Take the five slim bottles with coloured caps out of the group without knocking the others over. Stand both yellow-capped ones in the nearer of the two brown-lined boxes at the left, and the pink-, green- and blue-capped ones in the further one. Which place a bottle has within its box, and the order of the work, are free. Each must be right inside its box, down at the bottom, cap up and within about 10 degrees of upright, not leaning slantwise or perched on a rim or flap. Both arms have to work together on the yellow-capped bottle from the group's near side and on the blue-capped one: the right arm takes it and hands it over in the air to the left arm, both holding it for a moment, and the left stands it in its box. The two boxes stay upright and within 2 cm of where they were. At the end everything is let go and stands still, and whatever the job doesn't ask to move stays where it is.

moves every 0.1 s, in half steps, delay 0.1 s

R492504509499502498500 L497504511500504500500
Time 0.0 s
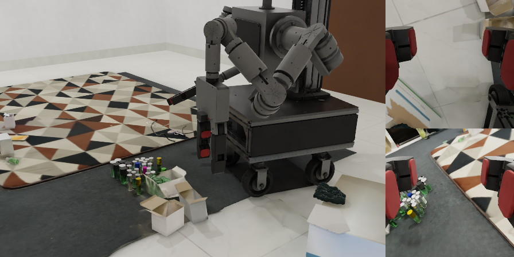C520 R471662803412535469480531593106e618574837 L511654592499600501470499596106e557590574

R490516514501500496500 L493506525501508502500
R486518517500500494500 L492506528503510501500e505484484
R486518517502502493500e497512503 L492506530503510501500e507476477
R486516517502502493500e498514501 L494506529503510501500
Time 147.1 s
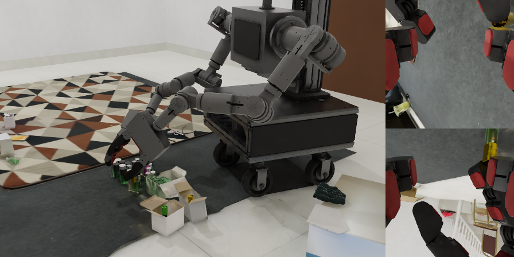C520 R419696676465553423594516469106e508629809 L420691668444572541554570453106e549609603

hold
L501500504
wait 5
R491502499 L494504502501494497500
R484508496500496500500 L488510502501492497500
R482508495500494500500 L487512500502492499500
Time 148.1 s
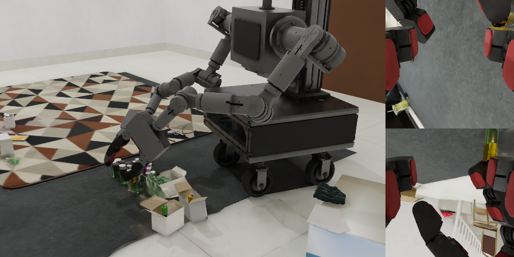C520 R418697676466553422594516470106e507628808 L419692668443572540555569453106e548608604

R479506494498494501500 L487510500504492499500
R482508495 L488512502503492497500
R486508496497498499500 L488512502503494497500
R491506497 L493506504
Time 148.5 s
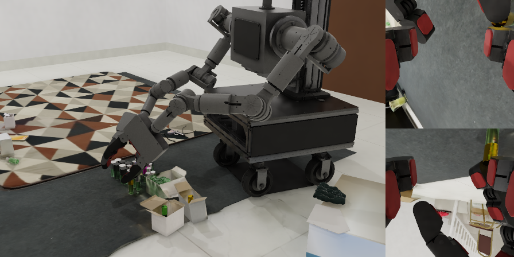C520 R415700675469553421595516473106e501625806 L416694667442572538557569455106e547608607

R492504496 L495506504502496499500
R492508496500498500500 L496510501502494499500
R492506496 L496508501504494499500
R494506495 L497510503504496499500
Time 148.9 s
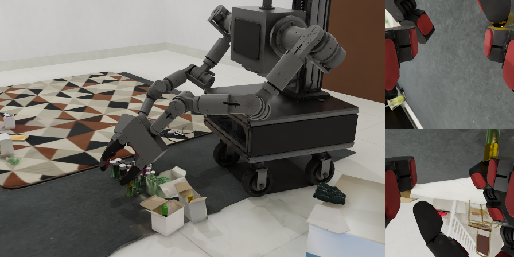C520 R413702675470553421595516475106e499623804 L415696667441572537557569456106e547608609

R495508497500498500500 L497510503
R495506497 L497508503
R495502497 L497504503503496497500
R497504499 L499506504
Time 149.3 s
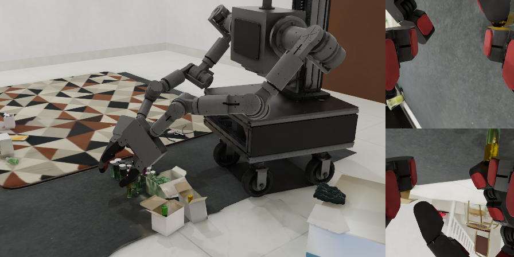C520 R412703675471553420596516476106e497621802 L414698667441572537557569457106e546608610

R497504499 L499506504
R497506499 L499506503
R497504499 L501504504
R497502499 L501504504
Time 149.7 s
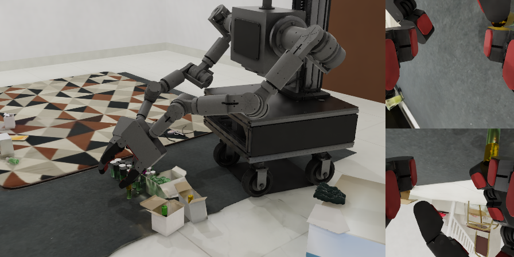C520 R412705675471553420596516476106e497620800 L414700667441572537558569457106e546608611

R497502499e490490495 L501504502
R497502499e490490495 L501504504
R496502499 L499502504
R497504499 L501504504
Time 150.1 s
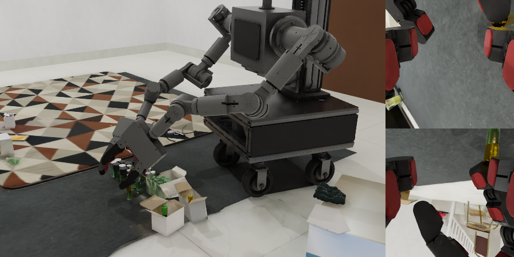C520 R412706675471553420596516476106e496620800 L414700666441572537558569457106e546608611

R499502498 L501504504
R500504500 L501504504
R498504501 L501504504
R497502499 L501504504
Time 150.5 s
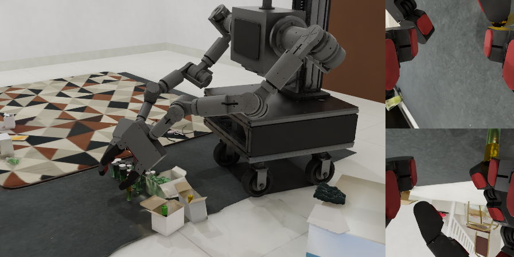C520 R412707675471553420596516476106e496619799 L414701666441572537558569457106e545607611

R497502499 L501504504
R499504498 L499504504
L501502504
hold
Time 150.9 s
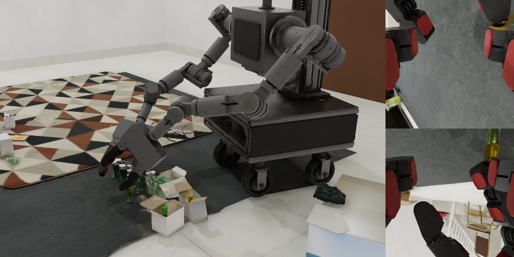C520 R412708675471553420596516476106e496619798 L414702667441572537558569457106e545607612

hold
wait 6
L501502504
R500502500 L501504502
R498504501e493492492 L501504504
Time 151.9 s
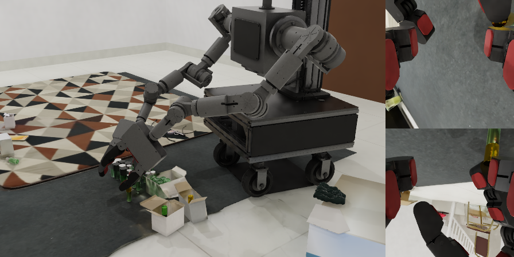C520 R412708675471553420596516476106e496619798 L413703667441572537558569457106e545607612

R497504499e493490490 L501504504
hold
R499500498 L501502502
R498502501 L501504502
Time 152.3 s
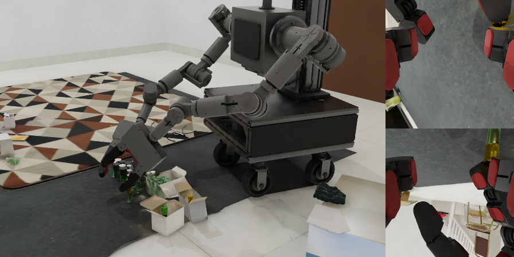C520 R412709675471553420596516476106e495618797 L413703666441572537558569457106e545607612

R498504501 L501506504
R499504498 L501504504
L501504502
L501502504
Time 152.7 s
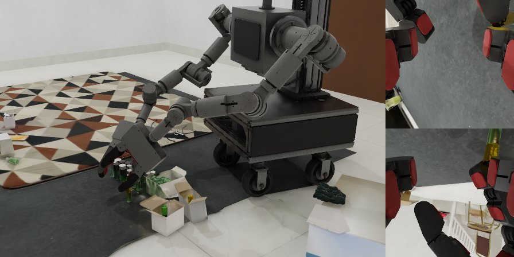C520 R411709675471553420596516475106e495618797 L413704666441572537557570457106e545607613

L502500506
L504502505
L503500503
L503500503
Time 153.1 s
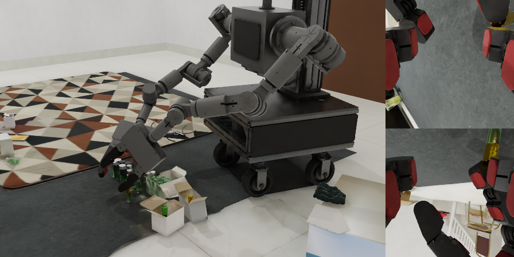C520 R411709675471553420596516475106e495617796 L413704666441572537557570457106e545607613

L503502503
L501502504504496499500
L501500504
L503502503
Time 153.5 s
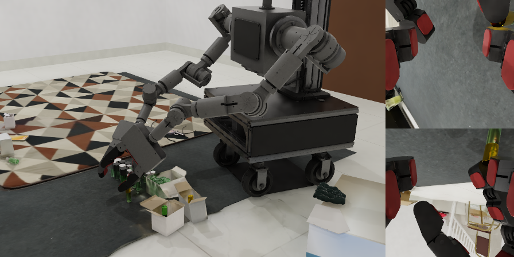C520 R411709674471553420596516475106e495617796 L413704666440571537557570457106e545607613

L504502505
L504500505
R502498499 L503500501
R504498499 L504500501503496497500
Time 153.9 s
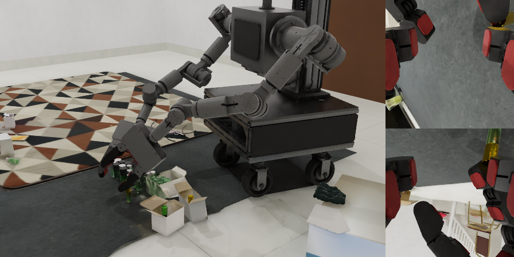C520 R411709675471553420596516475106e495618797 L413704666440571537557570456106e545608612

R502500499 L505500503503496497500
R503498501 L504500501
L504500499
R500498500e496496499
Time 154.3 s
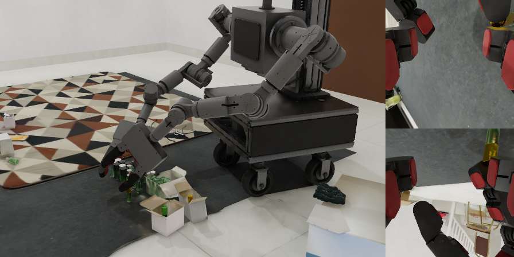C520 R412709675471553420596516476106e495618798 L414704666441572537558570457106e546608612

R502500499
R502498499
hold
Le498494492
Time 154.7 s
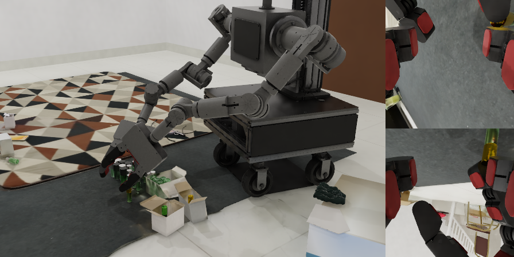C520 R413709675471553420596516476106e495619799 L414704666441572537558570458106e546608612

Le498494492
hold
hold
hold
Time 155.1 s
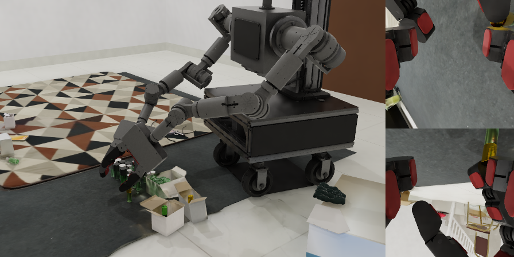C520 R413709675471553420596516476106e495619799 L414704666441572537558570458106e546608611

R503500501 L500498500
L501500497
R501500502 L501500497
R503498501 L499500498
R503498503 L499500498
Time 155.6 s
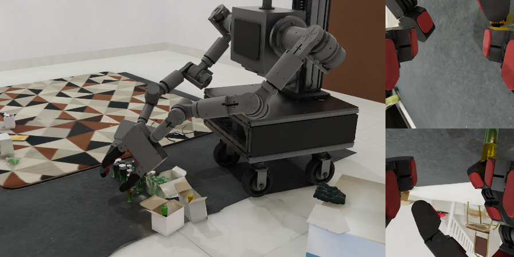C520 R414709675471553420596516476106e496619800 L414704666441572537559570459106e546607611

R503496503 L497498499
R501496504 L497498497
R501496504 L499498496
R502496506 L499498496
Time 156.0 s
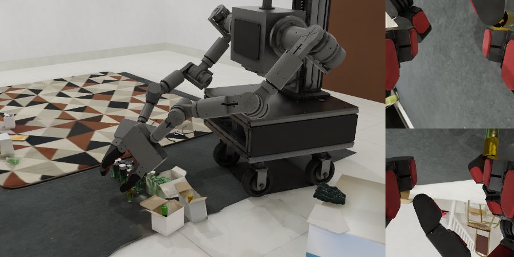C520 R414707674471552420596516475106e496620802 L414704666441572537559570460106e545607611

R502496506 L497500497
R499498504 L497498497
R501498502 L499498496
R501496502 L499498498
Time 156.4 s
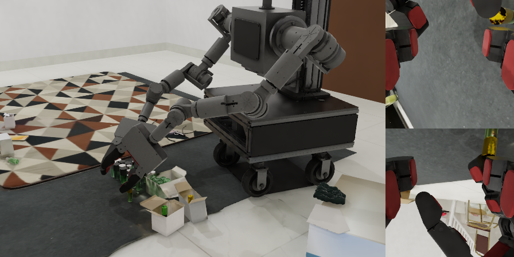C520 R414706675471552420596516475106e496620804 L414704665441572537560569460106e545606611

R501496502 L499498498
R501496502 L497498499
R501496502 L499498496
R499498503 L499496496
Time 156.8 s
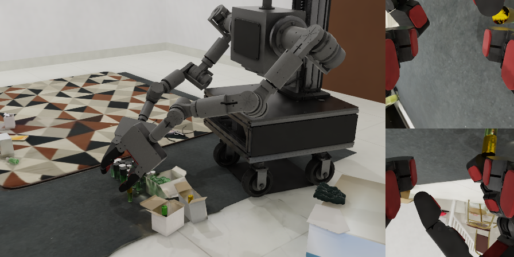C520 R414705675471552420596516475106e496621805 L413703665441572537559570460106e545606611

R499498503
R501496502 L497498499
R499496504
R501498502
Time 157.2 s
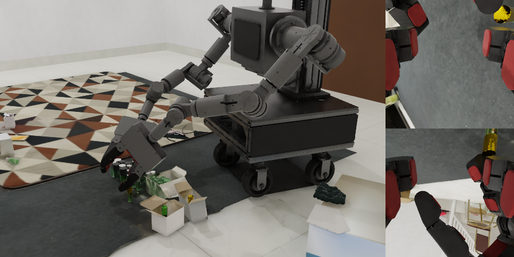C520 R414704676471552420596516475106e496621806 L413703665441572538559570460106e544606610

hold
hold
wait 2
R502482514 L499482498501496497500
R507466529 L499466498505492494500
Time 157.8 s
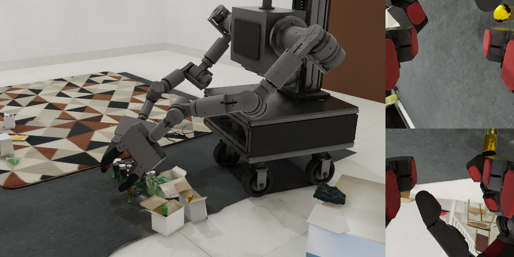C520 R414703676471552420596516475106e496621807 L413702665441572537560570460106e544606610

R508474533 L499474498505490494500
R507486529 L501486497505490496500
R508488525 L503490497505490496500
R508488525 L504494499505490494500
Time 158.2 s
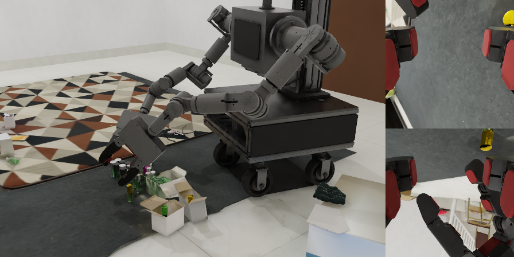C520 R416697682470552420596516475106e497622817 L413697665441572536564569467106e545606609

R508492527 L504496501506490494500
R510494526 L504498501506488494500
R510496526499500498500 L504498501506488494500
R511496528 L504498501506488494500
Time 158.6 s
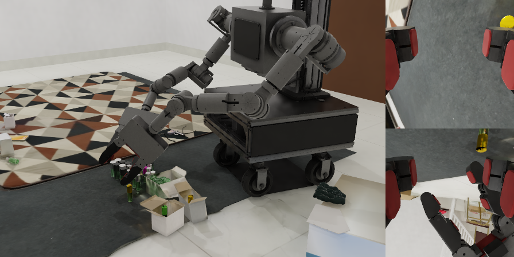C520 R418696687471552420596516475106e499623823 L414696664441573534570567476106e546607609

R509498522 L504500499505490494500
R509498522 L504500501505490494500
R510498524 L504500501506488494500
R511498528498502501500 L505502503506488494500
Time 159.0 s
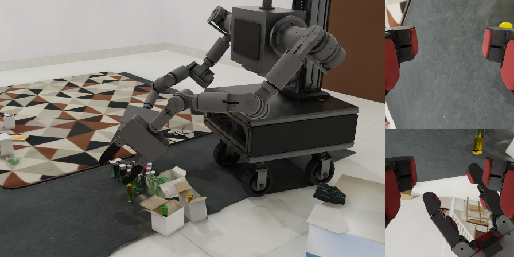C520 R420695692471552420596515475106e501624828 L414696664442574533574565484106e546608610

R513498527 L504502501506488494500e501500496
R511500522 L504500501507490496500e500498494
R509500522 L506500505507490496500
R510500526 L504500501506488494500
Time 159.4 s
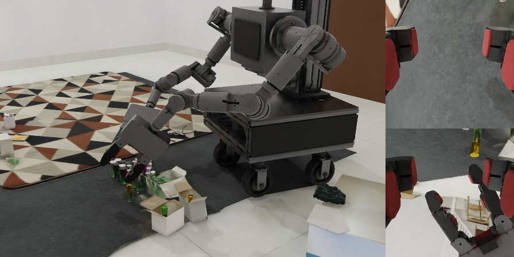C520 R422694697470551419595515474106e504625834 L415696665442575532578563494106e546608610

R511502528 L506500500506486494500
R511502528 L504500501506488494500
R509502522 L504502501505490494500e496496499
R509506522499502498500 L504500501505490494500
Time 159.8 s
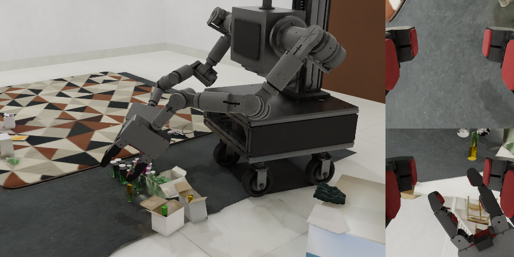C520 R424694702470551419595515474106e506625839 L417696665442576530580559504106e547609611

R510506524e519506515 L504500501506488494500
R511508528 L504500501506488494500
R511506528 L504500501506488494500
R509506522 L504500501505488496500
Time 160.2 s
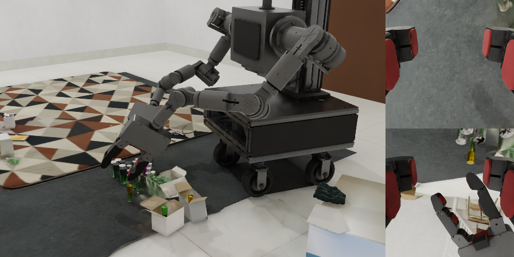C520 R426696707470551420595514473106e509626842 L417696665443577528582556513106e546609612

R511506522 L504502501505488496500
R512506524 L504504501506488494500e497496499
R510508526 L504502501506488494500e495494497
R509508529 L504500501507488496500
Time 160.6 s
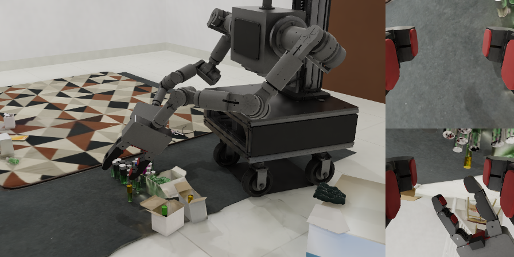C520 R428697712470551420595514473106e512625846 L418697665444578527582552523106e546609613

R508506525497502499500 L504502501507488496500
R510506524 L506504500505488494500
R512506524 L506504500505488494500
R510506526 L505502503507486496500
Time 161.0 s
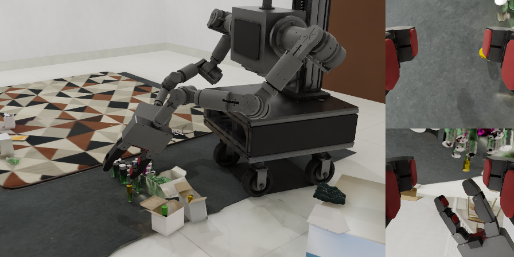C520 R430698717470551419595513472106e514625850 L419697665444579525582548532106e547610614

R510506526 L504502501507486496500
R509506522 L504502501505488496500e499496496
R504504513 L509504501508482493500e497498499
R501502504 L511506503514472490500
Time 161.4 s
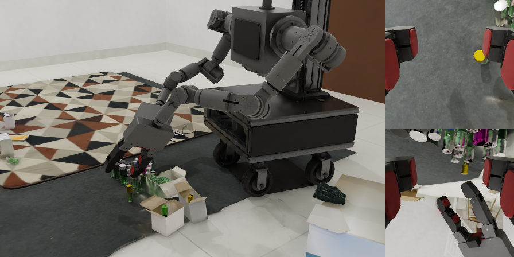C520 R431699722469551419595513472106e517624853 L421697666444580524579543543106e547611615

L511508501515468489500
L511508503515468489500
L513508502514470490500
L513506502514470490500e495496506
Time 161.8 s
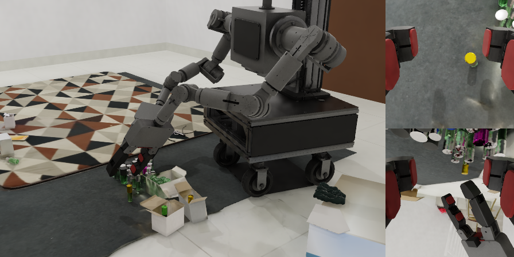C520 R431699722469550419595513472106e517624854 L423698666445581520570532564106e547611619

L511508503514468490500e492492502
L508508504514468491500
L508512500514468491500
L507512502515468493500
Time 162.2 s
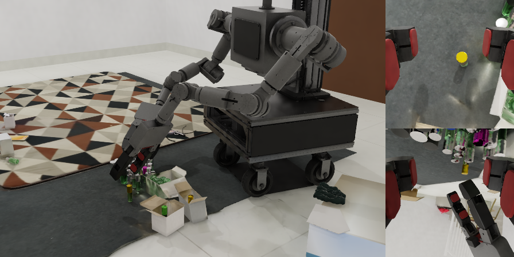C520 R431699722469550419595513472106e517624854 L425700666447583516555520581106e546611622

L505508503507480496500
L504508501507484496500e492490496
L504510501509478495500e492490494
L502508499507480496500
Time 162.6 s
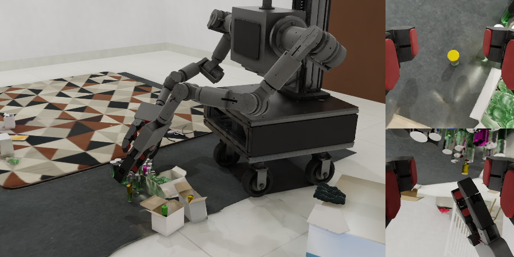C520 R431699722469550419595513472106e517624854 L426702667448584513540511591106e546611625

L502508499507482496500
L504508501507482496500
L503506501508482498500
L503506501506486498500e495494497
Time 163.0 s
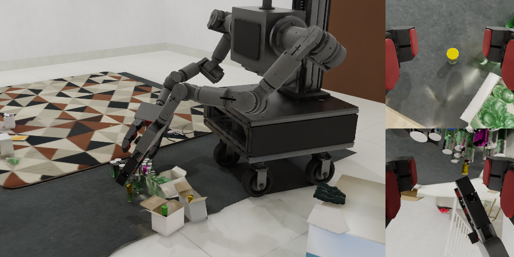C520 R431699722469550419595513472106e517624854 L426704667448585510528505596106e545610626

L504508501505486496500e492490494
L502506499505488496500
L500504500506488498500
L503504501506490498500
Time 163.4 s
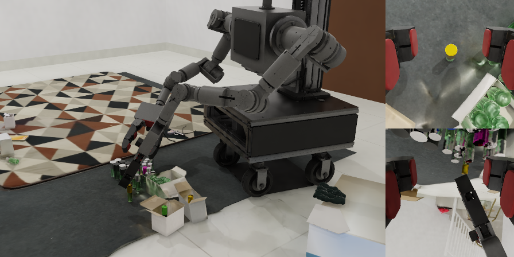C520 R431699722469550419595513472106e517624854 L427706666450586508518501598106e545609627

L500502500504490499500
L500504500504490499500
L500506500503490497500
L503506501503490497500e492490500
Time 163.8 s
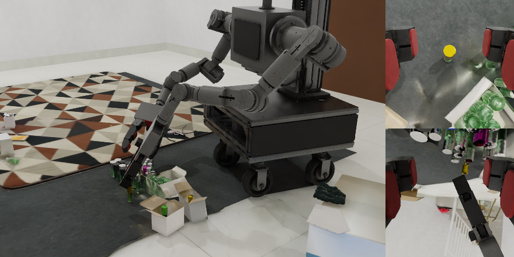C520 R431699722469550419595513472106e517624854 L427706667450586508511498599106e544609628

L501504502504490499500e495494497
L500504500504490499500
L500504500504490499500
L501504502504492499500
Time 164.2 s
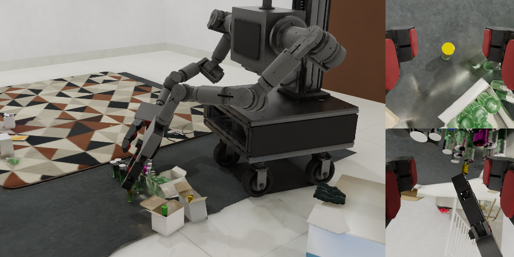C520 R431699722469550419595513472106e517624854 L428708667451587506504495600106e543608629

L500504500504492499500
L500502500502494499500
hold
hold
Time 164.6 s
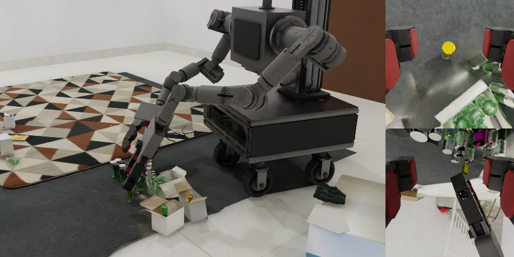C520 R431699722469550419595513472106e517624854 L428708667451587506499493600106e543607630

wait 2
L501512502
L501524502
L501528502
L501518502
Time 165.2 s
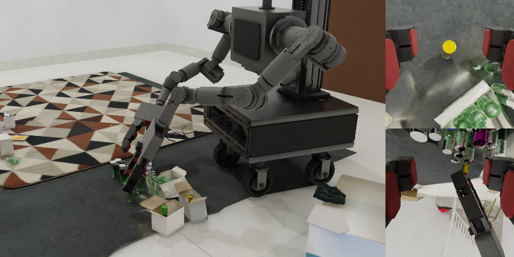C520 R431699722469550419595513472106e517624854 L428711667451587505498493600106e543607631

L501518502
L500526500
L500528500
L498522501
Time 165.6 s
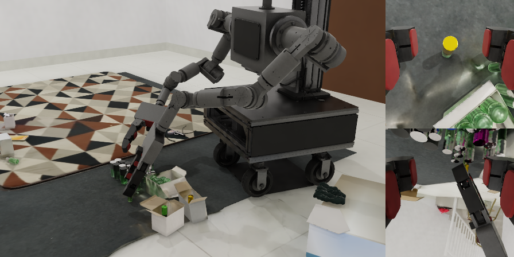C520 R431699722469550419595513472106e517624854 L428716667451587505499493600106e543607632

L499518503
L501512502
L500506500
L500502500500500500460
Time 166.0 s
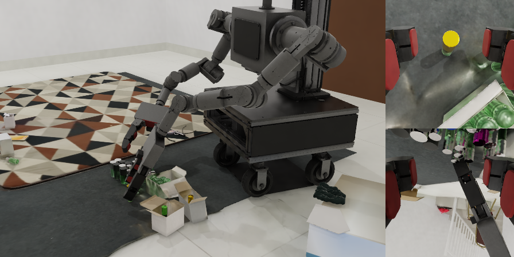C520 R431699722469550419595513472106e517624854 L428719667451587505499493600106e543607634

L500500500500500500460
L498500501500500500460
L500500500500500500460
L501500502500500500487
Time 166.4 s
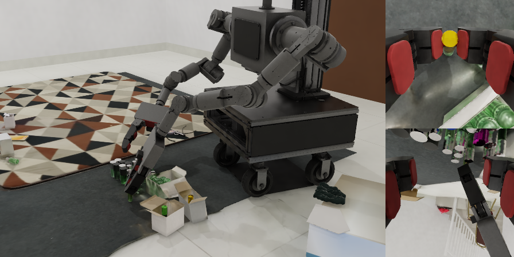C520 R431699722469550419595513472106e517624854 L428720667451587505499493600016e543607634

L500500500500500500492
hold
hold
hold
